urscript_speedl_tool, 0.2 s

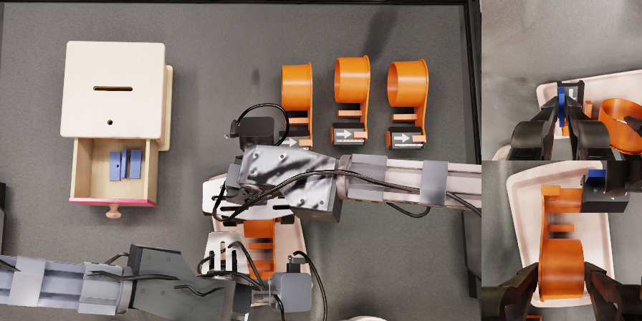R 39 756 33, 7 98 -18, -100 7 -2, 47. L -12 757 -64, 6 100 0, -2 0 100, 6. Camera 833, 2 99 16, 100 -2 0

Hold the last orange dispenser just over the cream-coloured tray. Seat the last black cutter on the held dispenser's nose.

speedl(in_tool([-0.006, -0.001, 0.006, 0.02, 0.00, 0.03]), a=5) # right
rq_move(247) # right
speedl(in_tool([0.000, -0.003, 0.005, 0.00, 0.00, 0.00]), a=5) # left
rq_move(255) # left
